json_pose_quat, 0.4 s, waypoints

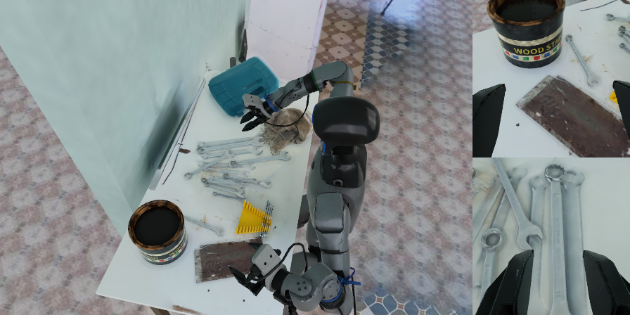R 296 -236 110, 69 31 -65, 40 -92 -1, 33. L 181 266 209, 84 -40 -35, -43 -90 0, 70. Camera 121 562 980, 15 -59 -79, -97 -24 0
{"right": {"position": [0.296, -0.236, 0.110], "rotation": [0.091, -0.890, -0.182, -0.408], "gripper": 0.033}, "left": {"position": [0.181, 0.266, 0.209], "rotation": [0.126, 0.802, -0.182, 0.555], "gripper": 0.070}}

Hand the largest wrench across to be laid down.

{"right": {"position": [0.297, -0.238, 0.063], "rotation": [0.082, -0.901, -0.183, -0.384], "gripper": 0.032}, "left": {"position": [0.244, 0.255, 0.146], "rotation": [0.103, 0.890, -0.270, 0.352]}}
